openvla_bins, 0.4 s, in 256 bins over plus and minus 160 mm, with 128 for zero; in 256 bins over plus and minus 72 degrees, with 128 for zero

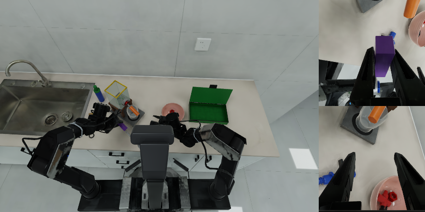R -31 84 893, -67 -24 70, 28 -96 -5, 46. L -216 94 893, 40 7 91, 69 -68 -25, 18. Camera 981, 1 -52 -85

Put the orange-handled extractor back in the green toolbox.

108 119 148 114 115 148 112 98 142 152 105 120 114 0
